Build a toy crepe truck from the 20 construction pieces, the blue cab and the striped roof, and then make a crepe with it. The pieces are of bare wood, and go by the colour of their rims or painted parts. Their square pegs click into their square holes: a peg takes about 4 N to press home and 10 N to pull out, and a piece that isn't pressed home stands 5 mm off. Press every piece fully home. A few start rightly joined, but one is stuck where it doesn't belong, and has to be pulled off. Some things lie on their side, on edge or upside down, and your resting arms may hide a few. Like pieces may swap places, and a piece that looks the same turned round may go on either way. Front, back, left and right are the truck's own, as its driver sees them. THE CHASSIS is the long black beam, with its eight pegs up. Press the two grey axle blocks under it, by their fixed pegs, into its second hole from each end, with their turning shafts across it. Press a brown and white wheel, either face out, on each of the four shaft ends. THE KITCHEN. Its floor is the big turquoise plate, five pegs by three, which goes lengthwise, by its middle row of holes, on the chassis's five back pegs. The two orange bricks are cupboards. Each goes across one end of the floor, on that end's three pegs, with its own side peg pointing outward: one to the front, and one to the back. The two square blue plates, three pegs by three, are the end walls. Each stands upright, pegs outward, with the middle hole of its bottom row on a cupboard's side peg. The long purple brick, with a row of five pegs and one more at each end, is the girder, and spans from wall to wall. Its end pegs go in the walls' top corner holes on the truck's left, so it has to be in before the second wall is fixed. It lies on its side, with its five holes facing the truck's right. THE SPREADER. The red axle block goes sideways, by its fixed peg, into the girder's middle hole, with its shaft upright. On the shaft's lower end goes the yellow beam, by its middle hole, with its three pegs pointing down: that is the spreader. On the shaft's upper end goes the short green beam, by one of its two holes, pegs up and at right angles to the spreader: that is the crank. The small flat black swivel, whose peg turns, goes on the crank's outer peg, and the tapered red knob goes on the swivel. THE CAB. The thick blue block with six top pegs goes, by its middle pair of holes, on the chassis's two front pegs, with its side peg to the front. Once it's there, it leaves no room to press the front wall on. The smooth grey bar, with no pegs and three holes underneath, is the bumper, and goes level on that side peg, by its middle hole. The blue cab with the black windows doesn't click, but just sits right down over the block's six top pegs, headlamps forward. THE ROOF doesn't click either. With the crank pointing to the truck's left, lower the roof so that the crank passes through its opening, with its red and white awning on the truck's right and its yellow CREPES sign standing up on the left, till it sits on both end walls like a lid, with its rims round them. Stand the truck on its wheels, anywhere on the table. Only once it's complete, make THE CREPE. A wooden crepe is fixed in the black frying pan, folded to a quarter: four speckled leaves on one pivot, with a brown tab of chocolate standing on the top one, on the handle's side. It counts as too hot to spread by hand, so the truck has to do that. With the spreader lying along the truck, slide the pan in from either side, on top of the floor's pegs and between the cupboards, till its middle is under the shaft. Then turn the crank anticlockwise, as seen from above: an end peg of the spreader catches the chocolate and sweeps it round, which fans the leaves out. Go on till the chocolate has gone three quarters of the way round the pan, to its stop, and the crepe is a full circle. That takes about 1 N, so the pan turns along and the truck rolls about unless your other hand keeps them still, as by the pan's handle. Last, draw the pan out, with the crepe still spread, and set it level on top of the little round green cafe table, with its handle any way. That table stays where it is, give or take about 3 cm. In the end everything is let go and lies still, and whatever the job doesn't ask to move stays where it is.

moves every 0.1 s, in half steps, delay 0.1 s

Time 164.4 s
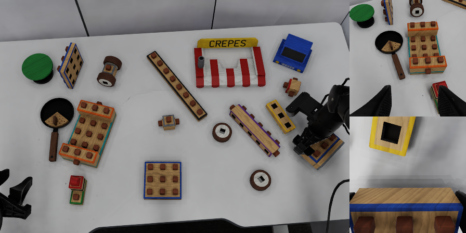C567 R587727333502600500575499566095 L418681295521567571596501470045

R510506499
R508506498
R506504500
hold
hold
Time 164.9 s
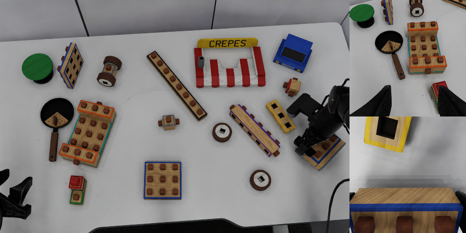C567 R588728332503600499574499567095 L418681295521567571596501470045

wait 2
R500508502
R500516500
R500520498
R500520496
R500516492
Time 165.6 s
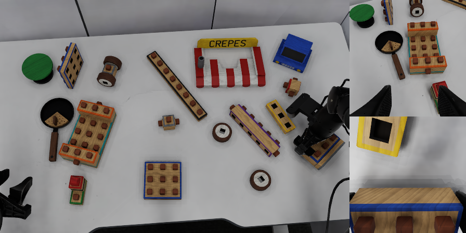C567 R588730333503600500574497567095 L418681295521567571596501470045

R498510492
R499506490498498500514
R499504490498498500505
R499504490
R496504492
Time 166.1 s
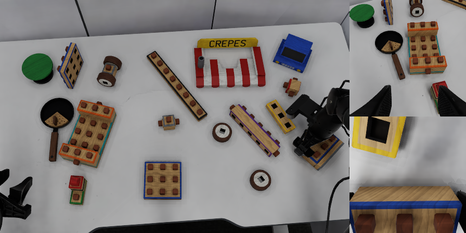C567 R588731333504600500574497567099 L418681295521567571596501470045

R498502494
R498502496
R498486496
R498472496
R498448496
R498432496
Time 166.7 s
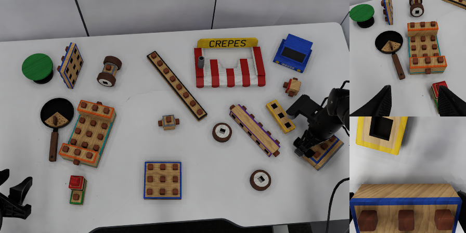C567 R588728333504600500574497567099 L418681295521567571596501470045

R498446500
R498468500
R498486500
R498492502
R498492502
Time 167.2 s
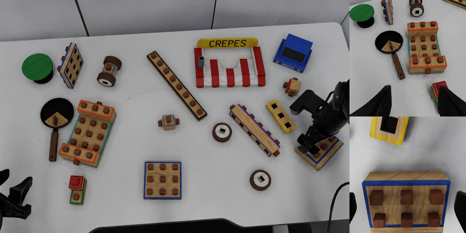C567 R588722332504600500574497567099 L418681295521567571596501470045

R498492502
R498494502
R498496502
R498498502
hold
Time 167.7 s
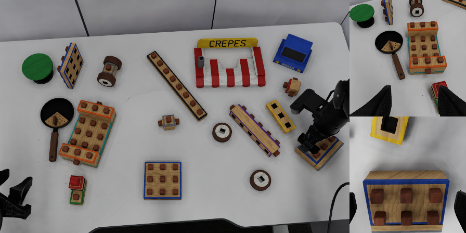C567 R588722332504600500574497567099 L418681295521567571596501470045

hold
R482492499504502500500
R466484498508502502500
R442478492512504503487
R424476491516506505487
R436482494514506505493
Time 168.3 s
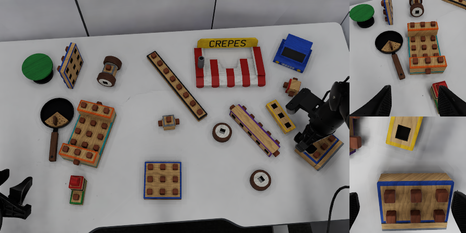C567 R581717331504600504574495567087 L418681295521567571596501470045

R433490510516508507479
R428494524515508509480
R430496528515508509490
R426498534515508509479
R423500539515508511480
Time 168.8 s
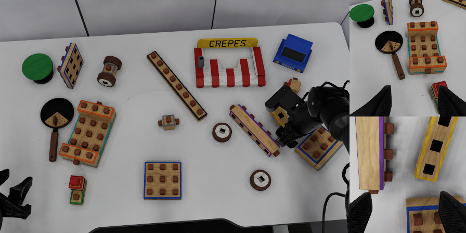C567 R568715334500599513576491565056 L418681295521567571596501470045

R423500543515508511491
R421502545515508513500
R417504543515508513500
R417504541513508513500
R415504539513508515500
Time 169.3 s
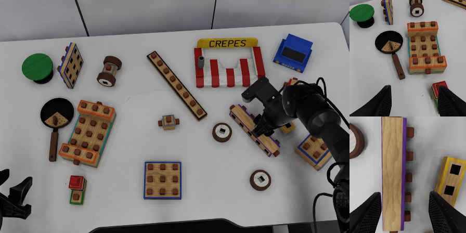C567 R552714342494597522578490562047 L418681295521567571596501470045

R414502537513508515500
R416502535511506515500
R416504537511506515500
R417506543511506515500
R421506543511506515500
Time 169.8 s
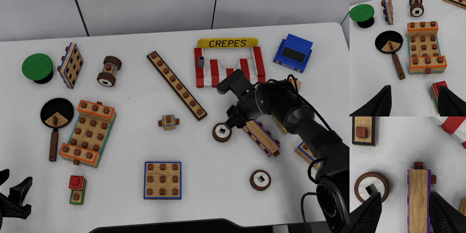C567 R534714349486594530580493560047 L418681295521567571596501470045

R423508547509506515500
R423510551509506515500
R425512551509506515500
R423514547509506515500
R427514544509506515500
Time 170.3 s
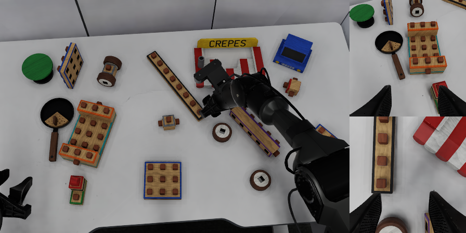C567 R519715358480591535581496558047 L418681295521567571596501470045

R436514538507504512500
R446512533505504510500
R462508524505504508500
R471512520504504508500
R475516518504504506500
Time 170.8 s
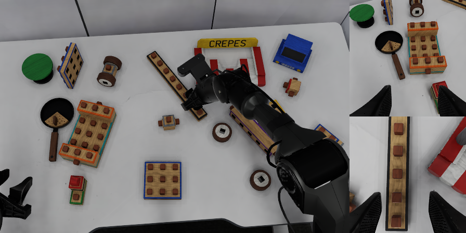C567 R512717362476590537582498558047 L418681295521567571596501470045

R475516518504504506500
R477516517504504506500
R479514515504502504500
R479514515504502504500
R479514515504504504500
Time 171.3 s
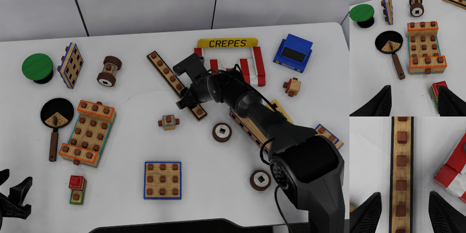C567 R509720364475589538582499557047 L418681295521567571596501470045

R481512515504504504500
R485508511504502504500
R489504509
R494504508
R494504508
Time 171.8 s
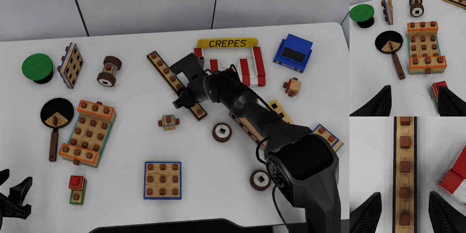C567 R507721365474589539583499556047 L418681295521567571596501470045

R494504508
R494504508
R494504506
R496502504
hold
hold
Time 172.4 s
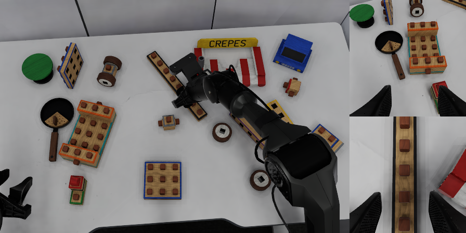C567 R506721366474588540583499556047 L418681295521567571596501470045

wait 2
R496510504
R494518508
R491526509
R491528509
R491526511
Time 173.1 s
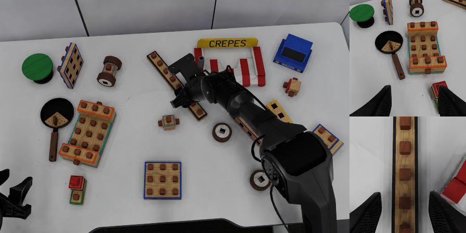C567 R505726368474588540583499556047 L418681295521567571596501470045

R491522511
R493518510
R496510506
R496508506
R496510506
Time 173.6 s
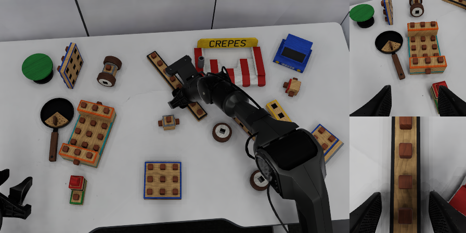C567 R504729369474588540583499556047 L418681295521567571596501470045

R496510506
R498512506
R498510506
R498506504
hold
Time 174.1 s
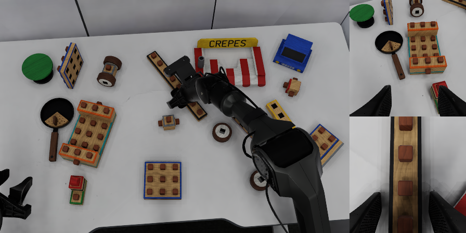C567 R503731370474588540583499556047 L418681295521567571596501470045

hold
hold
R500500500500502500460
R500500500500502500460
R500500500500500500469
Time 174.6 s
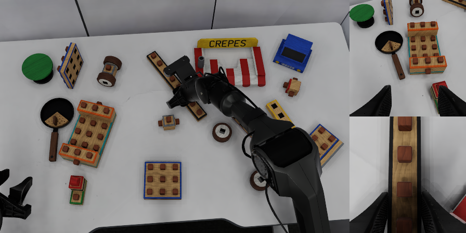C567 R503731370474588540583500556031 L418681295521567571596501470045

R502500500500500500470
R502500500500500500470
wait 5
R502484500 L494514502494496500500
R502466500 L488526503486494501500
R494444498500504500490 L475546509478486507506
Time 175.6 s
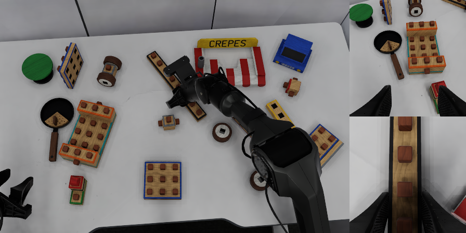C567 R503730370474588539583500555031 L418683295522570568596498471047

R486424495500508502490 L461562514473480512506
R474416492500516504490 L456564531479478521513
R465418486500524504490 L459562546484478527510
R463432480500530504490 L478548565498486528514
R465442476500532504490 L497534576508492527510
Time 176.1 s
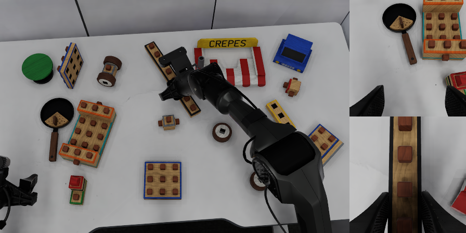C567 R498718369477588542589502545031 L413695302507581559598506481065

R479458483500524502490 L502516560513496519505
R487474483500524500490 L521504555517502511500
R493484480500524498490 L541496557521508509500
R495488478498526498490 L550496559524512507500
R496494474498526496490 L559492556524514501500
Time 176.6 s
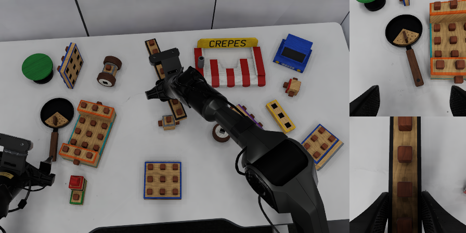C567 R494715364485588545596503526031 L421699315502575566596517478069

R498500472498526496490 L569488548524518497500
R500504472498528496490 L575486545524518495500
R503512476498522494490 L580484537525520491500
R507520480500518494490 L584484531523520487500
R509528485500514494490 L587484525521522487500
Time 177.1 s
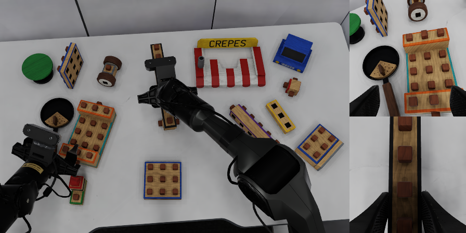C567 R492716359492588547599502512031 L435698321513566574594516469069

R509524491500510494490 L591484514519524485500
R506512494500506496490 L592482508517524485500
R504502498 L592482504517524483500
R504500498 L592484496513526483500
R504500498 L589484491511526481500
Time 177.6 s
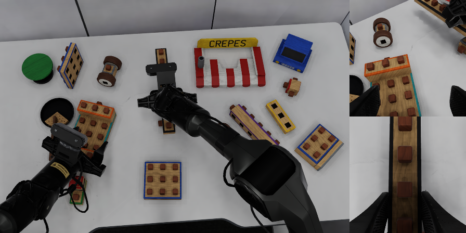C567 R493719358496588547600501508031 L453697322532557576589510455069

R504500498 L579486487509524483500
L567486488509520485500
L555486489509516489500
L545488489507514490500
L537488488505512490500
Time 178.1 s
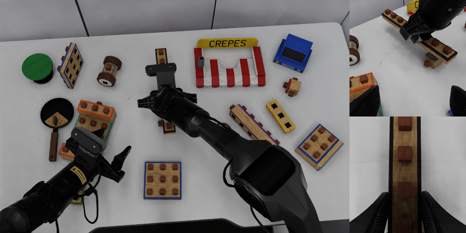C567 R493719358496588548600500508031 L465697320545552572583504445069

L531488490505510490500
L527490492504510492500
L525490491504508494500
L525490491504508494500
L525490491504508494500
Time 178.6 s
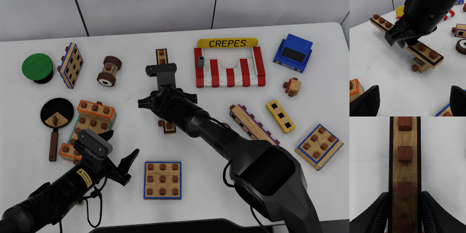C567 R494719358497588547600500508031 L470696318551550570580501441069

L520490493504508494500
L514490497504506494500
L510490499504504496500
L508490498504504496500
L508492498
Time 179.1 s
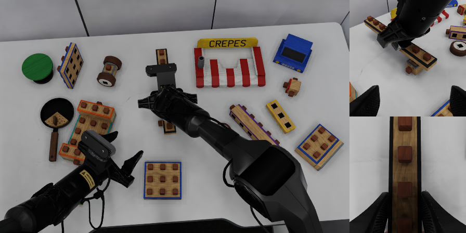C567 R494719358497588547600499508031 L471696317553549570580500440069

L508492498
L504494498
L502496498
hold
hold
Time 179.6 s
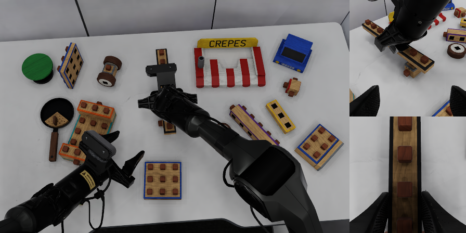C567 R494719358497588547600499508031 L472695317554547569579500438069

hold
R500502502
R502506502500498498490
R502506502
R504508502
R502508502
R502508502
R502506504
R500506504
R500506504
R500506504
R500506504
R498504502
R498504502
hold
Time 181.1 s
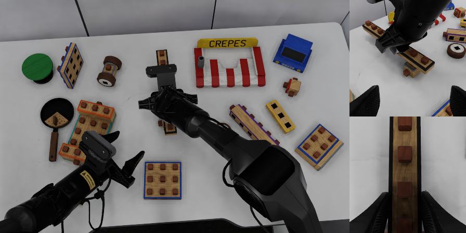C567 R494720358497588547600499508031 L472695317554547569579500438069

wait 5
R500500500
R500502500
hold
R500504500
hold
hold
R502504500
R502504500
R502504500
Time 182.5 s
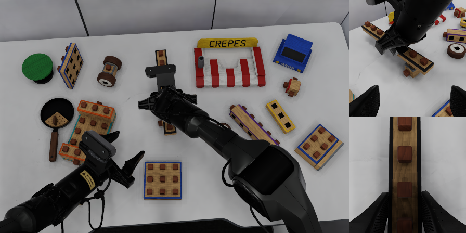C567 R494720358497588547600499509031 L472695317554547569579500438069

R502506500
R502506500
R500506500
R500506500
R500506500
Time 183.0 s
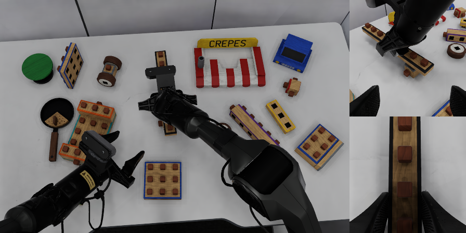C567 R494722358497588547600498510031 L472695317554547569579500438069

R502504500
hold
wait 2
R506520494498502500490
R511538491496504498490
R513548487496504496490
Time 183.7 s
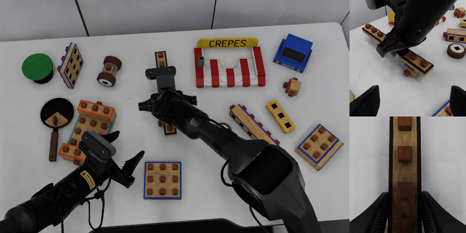C567 R494722358496588548600499509031 L472695317554547569579500438069

R515556485493502492490
R513550485493502492490
R513548485493500492490
R513548485493500492490
R513548485491500491490
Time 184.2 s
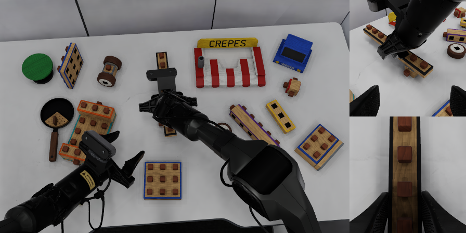C567 R494723358497587549600499508031 L472695317554547569579500438069

R509532489492500496490
R504516494494500498490
R502504498
R500496502496500500490
R500496500
hold
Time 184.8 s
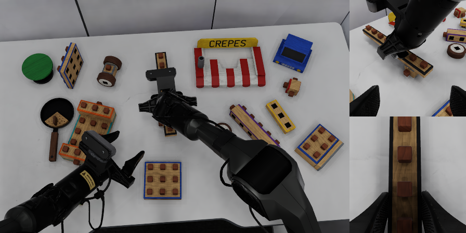C567 R494723358496587549600499509031 L472695317554547569579500438069

hold
hold
hold
hold
hold
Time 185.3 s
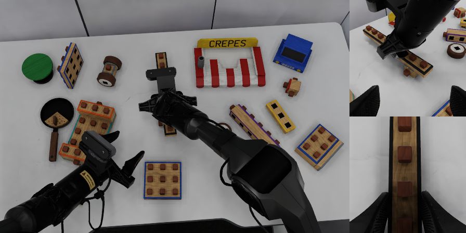C567 R494723358497588548600499509031 L472695317554547569579500438069

hold
hold
R498478500 L482502507500494506500
R498458500 L461502516499488510500
R502446494498502504490 L437506522497482516500
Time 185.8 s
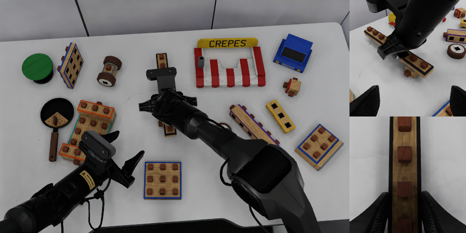C567 R495723357499589545600498508031 L469695318551548571580502440069

R505434488495504510490 L418508525495476518500
R503434490497504514490 L427508522495478516500
R509442485493508518490 L425508515495478516500
R515454477489510519490 L419508513493476518500
R520462467485512521490 L411510511491476517500
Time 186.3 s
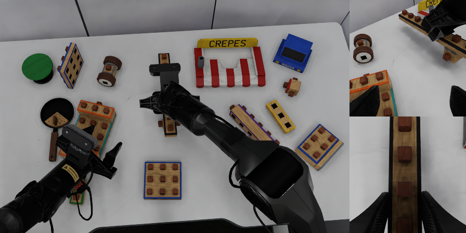C567 R495715353493592539600506503031 L456695322536554576587510452069

R518464463485512521490 L408512502487474517500
R516462461485512523490 L408512496485474515500
R514462463486512525490 L410512490485476517500
R512460463486514525490 L413512483483478513500
R510458465486514525490 L413512475481478513500
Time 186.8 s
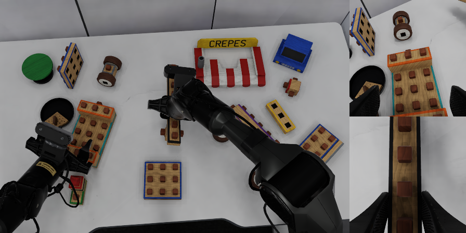C567 R499711343482595526597521491031 L435697322514563576593518469069

R508456464488514525490 L414512471479478509500
R506456462488512527490 L420512459477480509500
R506456462486512527490 L425510451476482505500
R506456464488512527490 L429510448474484502500
R506454462488514527490 L442506436474488494500
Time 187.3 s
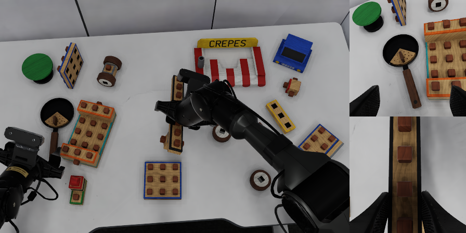C567 R500705334468593517591535478031 L417698314499574567596519481069

R507454458486516529490 L454500429475490488500
R504460464488514525490 L472496438481494487500
R507464458484516527490 L492484437487502481500
R509468448482518531490 L504470434493508476500
R512470443478520533490 L528450442506518474500
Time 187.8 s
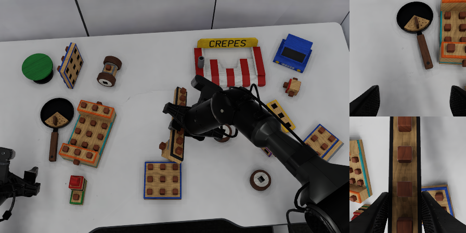C567 R501700325455589510581546465031 L410695302502580560598509484069

R512472443478522533490 L547436455516524473500
R506476464487516523490 L544448475515522481500
R506476464487518523490 L543448487519522487500
R508474460484520527490 L541442492525520489500
R511472455482526533490 L522454499516514497500
